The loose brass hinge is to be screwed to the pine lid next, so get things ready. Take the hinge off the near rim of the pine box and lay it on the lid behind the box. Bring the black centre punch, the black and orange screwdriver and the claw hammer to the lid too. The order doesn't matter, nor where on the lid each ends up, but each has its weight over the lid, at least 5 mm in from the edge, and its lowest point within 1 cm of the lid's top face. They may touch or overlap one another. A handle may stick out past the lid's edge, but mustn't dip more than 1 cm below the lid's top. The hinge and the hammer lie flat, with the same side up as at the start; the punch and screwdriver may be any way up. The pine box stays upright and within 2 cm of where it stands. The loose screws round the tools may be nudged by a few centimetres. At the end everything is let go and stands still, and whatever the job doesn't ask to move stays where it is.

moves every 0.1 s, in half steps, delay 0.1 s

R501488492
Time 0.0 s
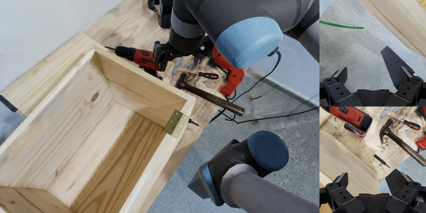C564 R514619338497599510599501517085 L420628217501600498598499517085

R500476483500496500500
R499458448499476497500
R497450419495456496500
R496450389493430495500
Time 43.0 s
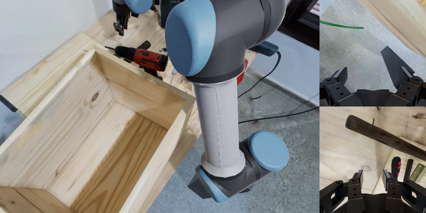C564 R462670425487599504469500405034 L420628217501600498598499517085

hold
hold
hold
hold
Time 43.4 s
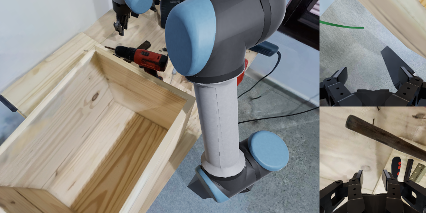C564 R462670425487599504469500405034 L420628217501600498598499517085

hold
hold
hold
hold
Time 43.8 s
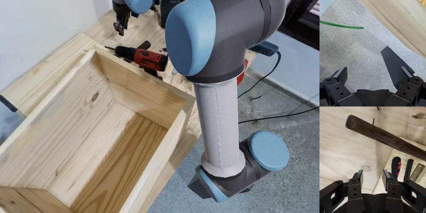C564 R462670425487599504469500405034 L420628217501600498598499517085

done
